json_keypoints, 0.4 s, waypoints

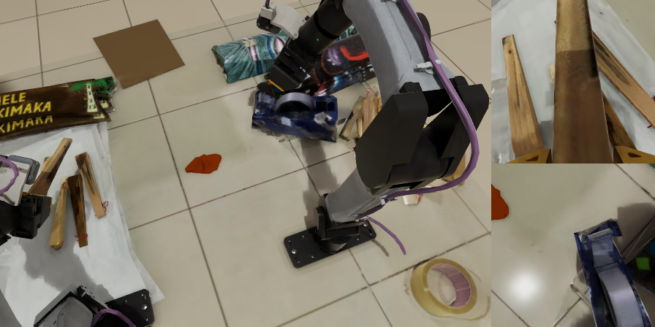R 297 -242 252, 35 34 -87, 72 -70 1, 79. L 232 291 150, 66 -18 -73, -45 -87 -19, 25. Camera -133 -8 697, 48 -16 -86, -34 -94 -1
{"right": {"points": [255.1, -283.3, 356.7, 261.2, -207.6, 251.3, 332.5, -276.7, 252.6]}, "left": {"points": [153.1, 312.6, 238.2, 221.8, 271.3, 146.1, 242.2, 310.7, 154.7]}}

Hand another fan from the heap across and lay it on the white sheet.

{"right": {"points": [249.5, -283.6, 360.8, 256.2, -208.3, 255.1, 327.5, -278.2, 257.0]}, "left": {"points": [127.7, 343.6, 195.6, 199.2, 311.7, 104.2, 205.4, 330.7, 104.6]}}
